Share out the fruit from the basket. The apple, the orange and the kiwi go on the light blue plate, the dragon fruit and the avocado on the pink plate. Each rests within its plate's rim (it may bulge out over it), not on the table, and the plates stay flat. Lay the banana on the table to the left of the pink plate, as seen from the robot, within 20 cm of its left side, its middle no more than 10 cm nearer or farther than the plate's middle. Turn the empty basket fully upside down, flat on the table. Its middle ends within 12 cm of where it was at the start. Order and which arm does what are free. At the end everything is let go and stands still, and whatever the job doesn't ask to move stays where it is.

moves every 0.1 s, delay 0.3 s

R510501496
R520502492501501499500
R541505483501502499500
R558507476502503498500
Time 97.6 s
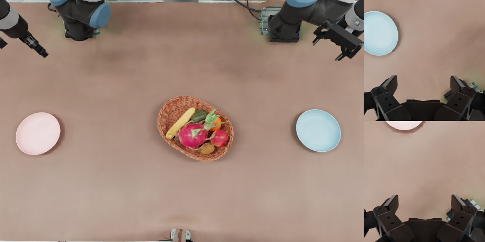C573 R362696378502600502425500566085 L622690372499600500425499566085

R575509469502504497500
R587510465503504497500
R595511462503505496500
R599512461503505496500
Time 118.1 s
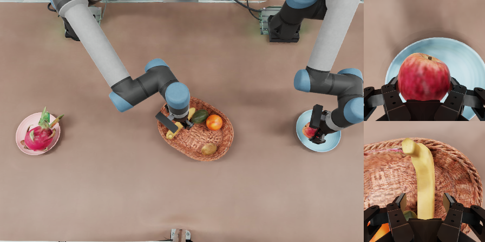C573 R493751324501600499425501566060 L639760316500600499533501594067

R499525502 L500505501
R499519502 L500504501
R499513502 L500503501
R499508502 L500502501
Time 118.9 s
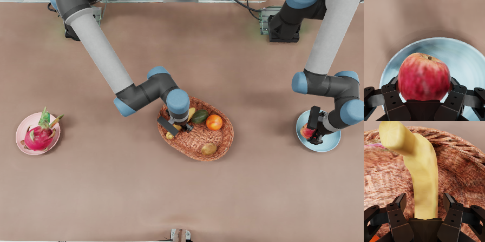C573 R493763324501600499425501566060 L639765317500600500533500594067

hold
hold
hold
R500498499
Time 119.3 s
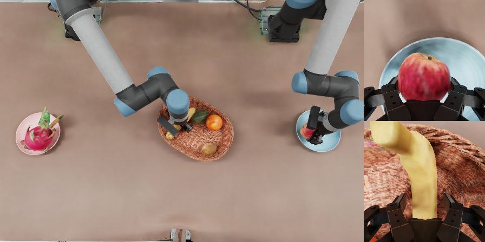C573 R492764325500600500425500566060 L639765317500600500533500594067

R500498499
R500498499
R500498499
R500498499
R500498499500500500460 L500499500500500500518
R500498499500500500460 L500499499500500500518
R501498499500500500460 L500499499500500500518
R501498499 L500498499500500500518
R501498499500500500460 L500498499500500500517
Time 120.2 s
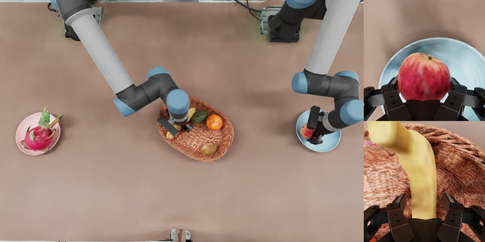C573 R492764325500600500425500566059 L639765317500600500533500594066

R500499500500500500467
R500489500500500500467 L500489499
R500480500500500500468 L500479500
R500466500 L500465500
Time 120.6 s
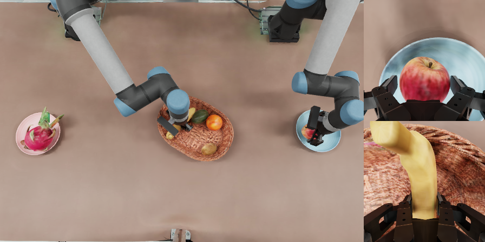C573 R492764325500600500425500566033 L639764317500600500533500594084

R500455500 L500454500
R496437500 L496437500
R492423499 L491422500501499500500
R467432495501497502490 L465429500504494500500
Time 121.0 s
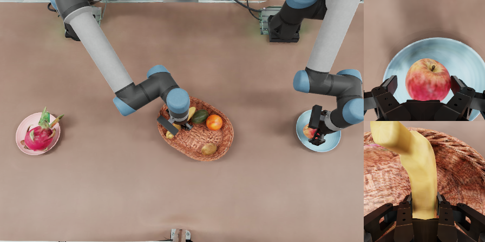C573 R492760325500600500425500566032 L639760317500600500533500594085

R442446491501494503490 L440441501508490500500
R419468488502491504490 L417459501510485500500
R404485486503490505490 L402473501512482500500
R395498485503489505490 L393483502513481500500
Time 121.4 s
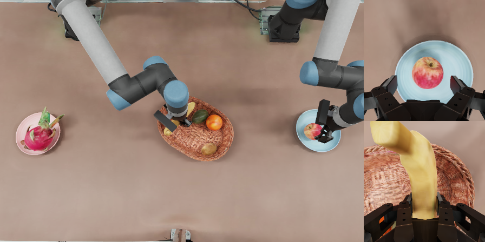C573 R488742324499600501424499565032 L635742316500600502531498595085

R391505485503489505490 L388489502514480499500
R389508485503488505490 L386492502515480499500
R388509485503488505490 L385494502515480499500
R388510485503488505490 L385495502515480499500
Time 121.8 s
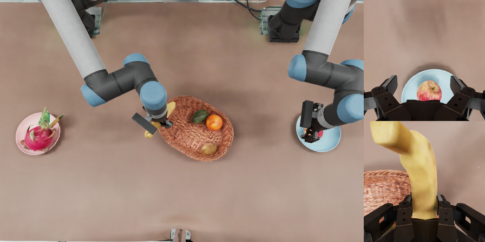C573 R465739320495600502419495558032 L611735316499599512517489598085

R388510485504488505490 L385495502515480499500
R388510485504488506490 L385496502515480499500
R388511486504488506490 L385496502515480499500
R388511486503488506490 L388499502514481499500
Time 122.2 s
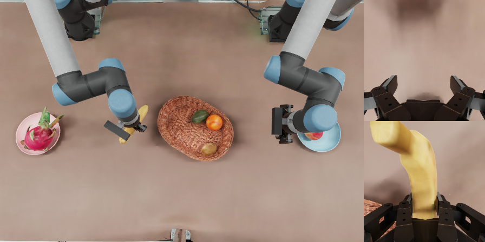C573 R442740316491600504414490551032 L587733316497598522502478598085

R388511486503488505490 L392503502513482499500
R392513486503489505490 L406512501511486499500
R397515487503490504490 L420520501508489499500
R411521489502492504490 L440524501506493499500
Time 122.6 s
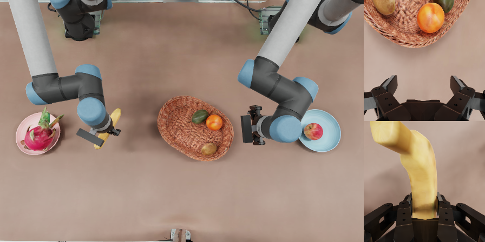C573 R415743312486599506410485542032 L559731316492594532487467593085

R424526491502494503490 L455525501503496499500
R443526494501497502490 L471520501502498499500
R458527496 L483515501
R473521498 L491510501
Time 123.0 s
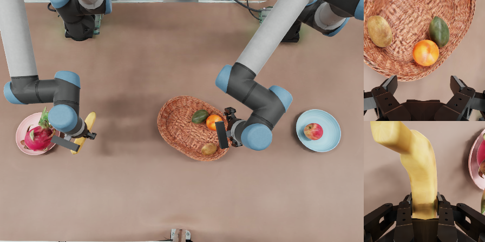C573 R391746308482598506408481533032 L539734316489592538477460589085

R484516500 L495507500
R491511501 L497505500
R495508502 L498505500
R497507502 L499504500
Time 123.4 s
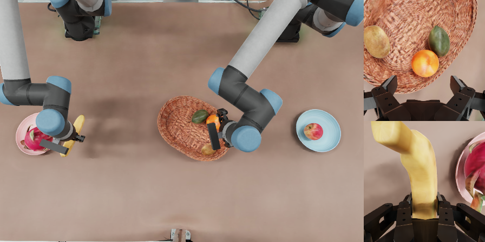C573 R379750306480598506407479532032 L534737316489592539476460588085

R499506502 L500503500
R499505502
R500504502
R500502501
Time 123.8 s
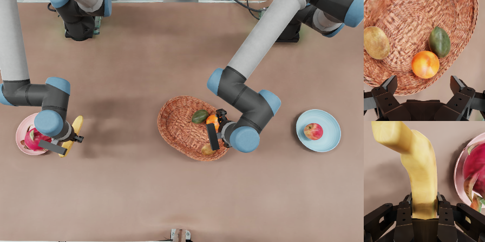C573 R378752306480598506407479532032 L534738316490591539476459588085

hold
hold
hold
hold
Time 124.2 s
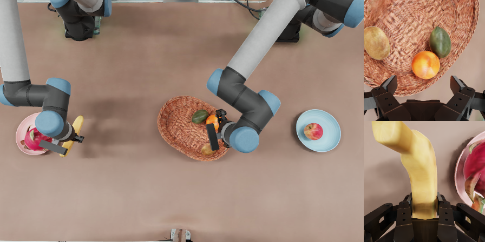C573 R378753307480598507407479531032 L534738316490591539476459588085

R498509500 L499510506
R496519501 L498521511
R494528502 L496535517
R493534502 L494545522
R493533502 L494548523
R494530502 L494548522
R495526502 L495542519
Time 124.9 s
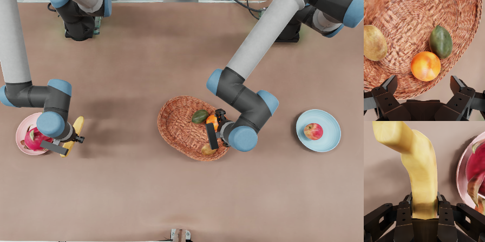C573 R377757307480598507407479531032 L533743318490591539476459588085

R495523502 L496536516
R497516502 L496530514
R498511501 L497526512
R499506501 L498518509
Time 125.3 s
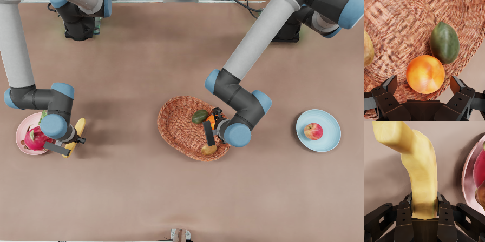C573 R375764307480598507407479531032 L532753323489591539476460588085

R499503500 L498513506
L499508504
L499505502
L500503502
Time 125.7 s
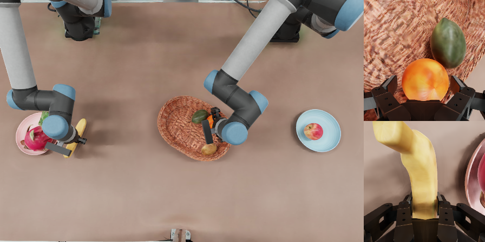C573 R375767308480598507407479531032 L531759326489591539476460588085

L500502501
L500502501
hold
hold
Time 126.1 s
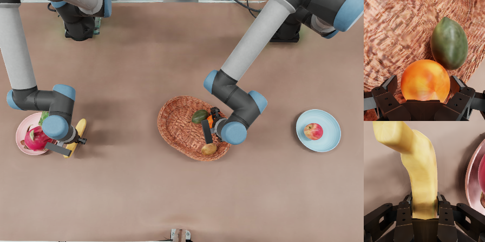C573 R375767308480598507407479531032 L531761326489591539476460588085

hold
hold
hold
R500500500500500500535 L500499500500500500460
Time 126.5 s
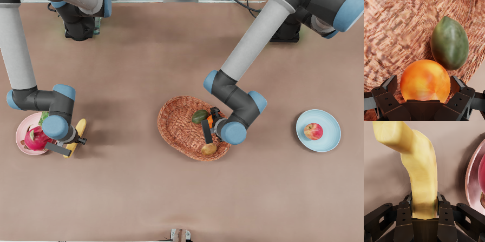C573 R375767308480598507407479531032 L531761327490591539476459588085

R500500500500500500535 L500499500500500500460
R500499500500500500535 L500499500500500500460
R500499500500500500535
R500499500500500500526 L500499500500500500460
R500499500500500500512 L500498500500500500460
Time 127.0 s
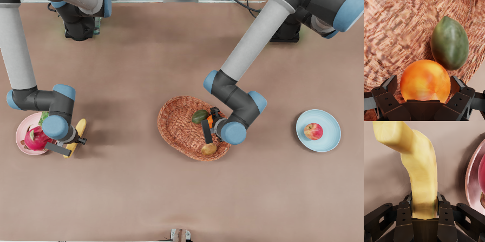C573 R375767308480598507407479531041 L531761327490591539476459588072

L500498500500500500460
L500498500500500500460
R502490500 L500489499
R504480499 L499479499
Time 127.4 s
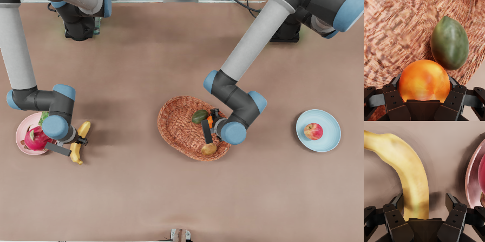C573 R375767308480598507407479531067 L531761327490591539476459588064

R507467497 L499466499
R509456496 L499456499
R515439494 L502439499
R520425494 L504425499
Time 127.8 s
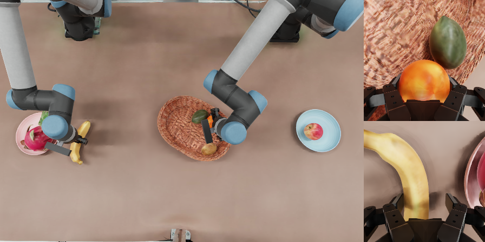C573 R375765308480598508407479531067 L531758327490591540476459588064

R541427498498503499500 L529430498
R560434504498506498500 L552440497
R580450510497509497500 L576460496
R594464515497512496500 L592476496
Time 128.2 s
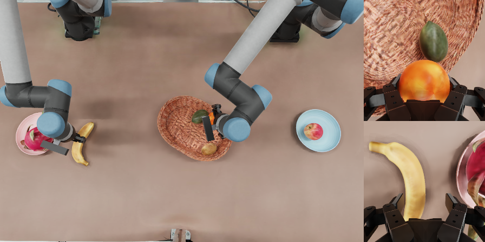C573 R378754307480598508407479531067 L531747327490591540476459588064

R602474517496513496500 L602489497
R606480519496514496500 L607496497
R608484520496514496500 L610500497
R609485521496514495500 L611502498
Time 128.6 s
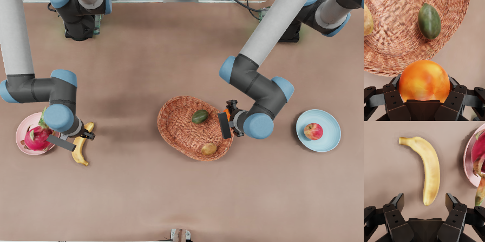C573 R394741309483598508409481538067 L547735326490591540476459588064

R610487521496515495500 L611503498
R610489521497515495500 L611503498
R610490522497515495500 L611503498
R610490522497514496500 L611503498
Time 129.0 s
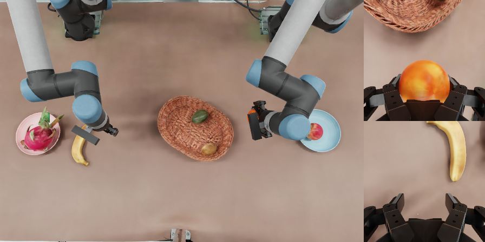C573 R420737314487599506414485549067 L573735325490591540476459588064

R610490522497514496500 L611503498
R611490522497514496500 L611503498
R611491522497515496500 L611503498
R611491522497515495500 L611504499
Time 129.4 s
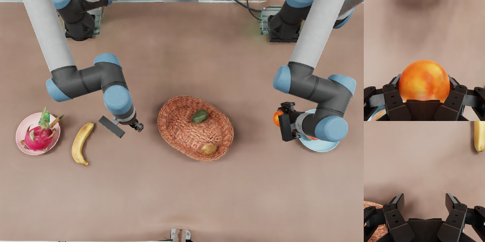C573 R446735319491599505420490559067 L599736324490591539476459588064

R611491522497515495500 L606507499
R610491523497514495500 L601511498
R606495522497513496500 L587517498
R601499521498512496500 L575523498
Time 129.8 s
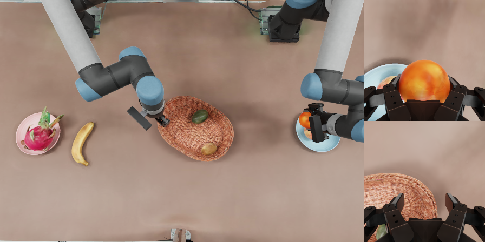C573 R472732324495600503428494569067 L626736324490591539476459588064

R587509518498509497500 L556524499
R575517516499507498500 L542523499
R557520512499505498500 L527517499
R543521509 L517512499
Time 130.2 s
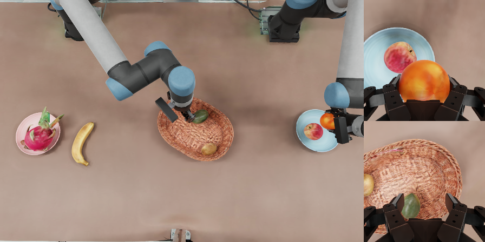C573 R497731329498600501436498577067 L647740324490591539476459588064

R528516506 L509507499
R517511504 L505504499
R510506502 L503503499
R507503501 L502502499
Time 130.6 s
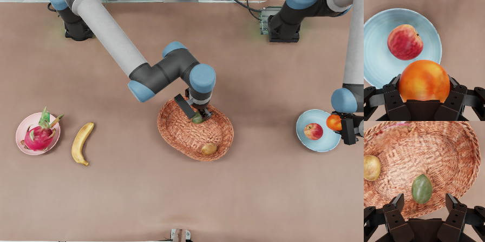C573 R511735332500600500440500580067 L655744324490591540476459588064

R505502501 L502502499
R504501500 L501501499
R503501500
R502500500
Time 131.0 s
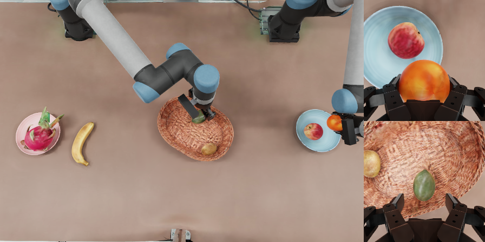C573 R514737333500600500440500580067 L655745324490591539476459588064

hold
hold
hold
hold
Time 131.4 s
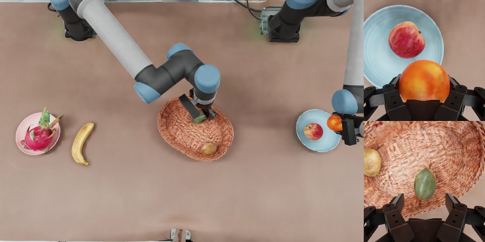C573 R515737333500600500440500580067 L656745323490591539476459588064

hold
R500512501500500501510 L498509505
R500524501500500501510 L497518509
R500540501500500501510 L495531514
R499552501500501500510 L494541519
R499556501 L494542519
R498555501 L494541519
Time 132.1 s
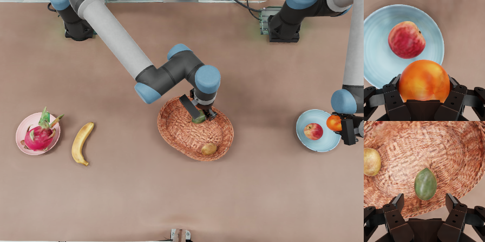C573 R515739333500600500440500580072 L656746324490591539476459588064

R498548502 L495535517
R498541502 L495530514
R498534501 L496526512
R498529501 L496523511
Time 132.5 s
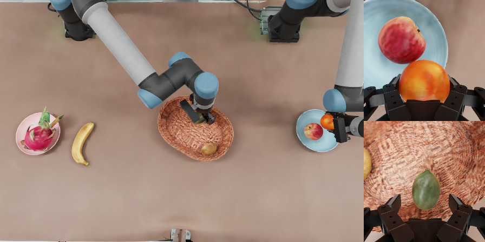C573 R516752333501600499441501581077 L654757328490592539476460588064

R498521501 L497517508
R498515501 L498511506
R498509501 L498507504
R498506501 L499504503
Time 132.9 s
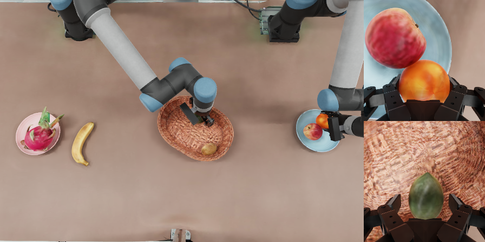C573 R515759333501600499441501581077 L654762331490592539476460588064

R498504501 L499503503
R499502501 L499502502
L499502502
L499501502
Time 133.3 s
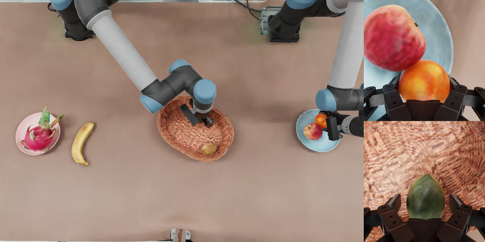C573 R515762333501600499441501581077 L653764331490592539476460588064

hold
hold
hold
hold
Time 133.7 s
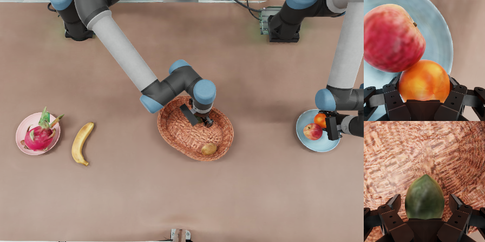C573 R515762333500600500441500581077 L653764332490591539476459588064

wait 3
R500498499500500500460 L500499499500500500516
R500498499500500500460 L500499499500500500516
R500498499500500500460 L500499499500500500516
L500499499500500500516
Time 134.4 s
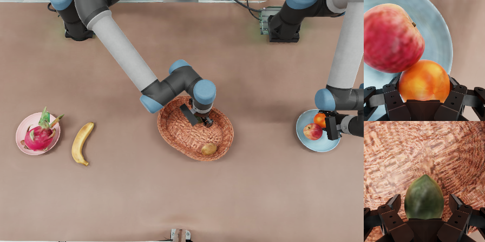C573 R515762333500600500441500581077 L653764332490591540476459588064

R501499500500499500460 L500499499500500500515
R501499500500499500460
R500489500500499500460 L501490495
R500480500500500500460 L502481492
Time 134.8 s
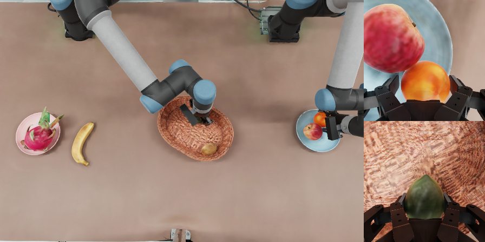C573 R515762333500600500441500581052 L653764332490591540476459588080

R500466500 L504469486
R500453500 L505459482
R500433500 L504442475499498500500
R500417500 L502429469499497500500
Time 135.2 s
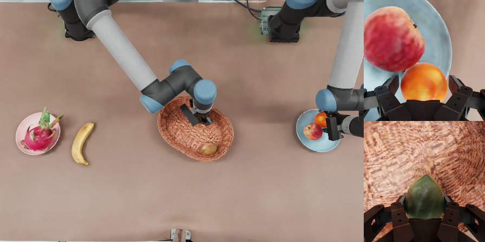C573 R515760333500600500441500580051 L653762331490591540476459588080

R499403500 L476433469499486499500
R498393500 L451441470498476497500
R482394499500502499490 L426457474498467496500
R467397499500504499490 L408469478498461495500
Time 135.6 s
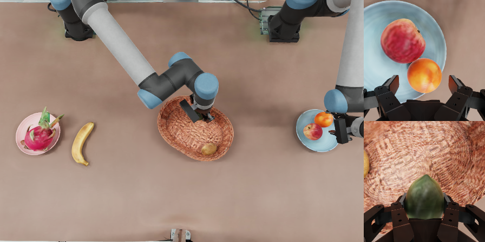C573 R515744333500600500441499580051 L653748324489591539474459588080

R441420498500507498490 L398478480498458495500
R421442497500509498490 L393484482497456495500
R405467496500511498490 L391487484497455495500
R395485496500512498490 L390488485497454495500
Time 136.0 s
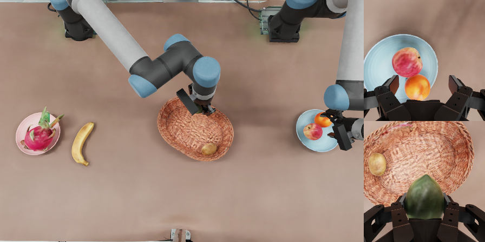C573 R512723333500600501442500581051 L638738318483592534453462579080

R390496496500513497490 L390489485498454495500
R388502496500513497490 L389489485498454495500
R387505497500514497490 L389489485498454495500
R386506497500514497490 L389489485498454495500
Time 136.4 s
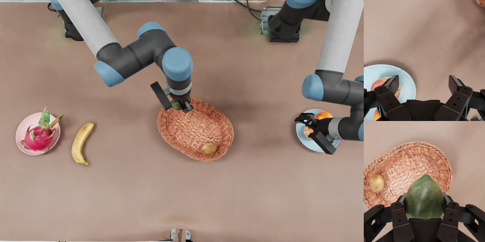C573 R491712331502600501449500586051 L612735314476594524425467557080

R386507497500514497490 L390489485497454495500
R386507497500514497490 L390489485497454495500
R387507497501513497490 L390490485497454495500
R387507497501513497490 L390491485497454495500
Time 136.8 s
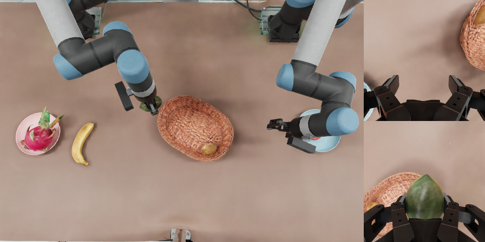C573 R463713329504600501459501591051 L586732309474596513407471525080

R387507497501513497490 L394494485498457495500
R387507496500513497490 L398498485498460495500
R387508496500514497490 L411508486498469496500
R387508496500514497490 L424516487498477497500
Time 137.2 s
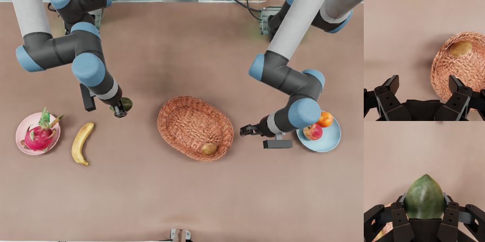C573 R436714328507600501470501595051 L559729305476597501404476489080

R387508497500514498490 L442521490499485498500
R387508497501513498490 L458522492499491499500
R387508497501513498490 L473518495500495500500
R387508497501513497490 L484513497
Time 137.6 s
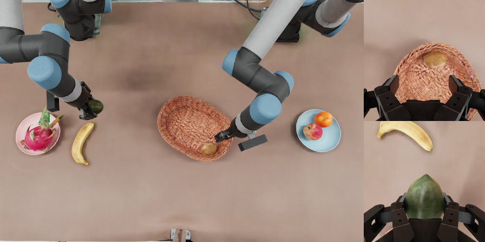C573 R408716326509600500481501598051 L537730302480598493410479463080

R387508497500513497490 L492508498
R387508497500514497490 L496505499
R387508497500514497490 L498504499
R387508497501514497490 L499503500
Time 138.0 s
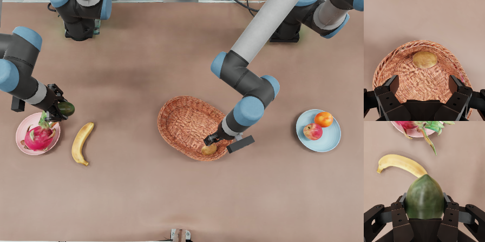C573 R381718325511599500492501600051 L529734300481598491412479457080

R389517497501513497490
R391525497501512498490
R402540497501510498490
R413553497501508498490
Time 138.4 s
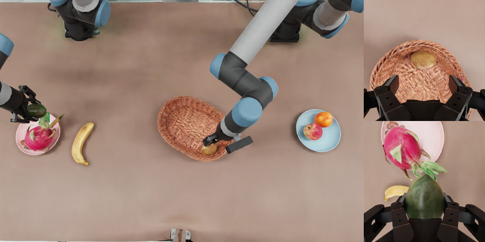C573 R350720323514599498505501600051 L528735300481598491412479457080

R433559497500506499490
R449561498500504499490
R466553499
R477545500
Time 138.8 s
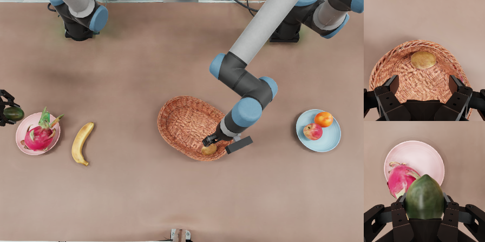C573 R330728322515599498512500599051 L528735300481598491412479457080

R487532501
R493521501
R497513502
R499508502
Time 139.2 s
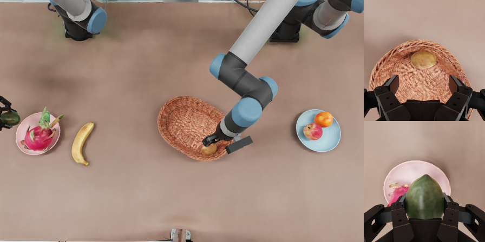C573 R319740321515599497515500599051 L528735300481598491412479457080

R500506502
R501505502
R501504501
R501503501
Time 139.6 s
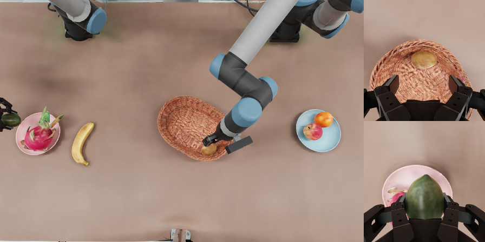C573 R318743321515599497515500599051 L529735300481598492412479457080

hold
hold
hold
hold
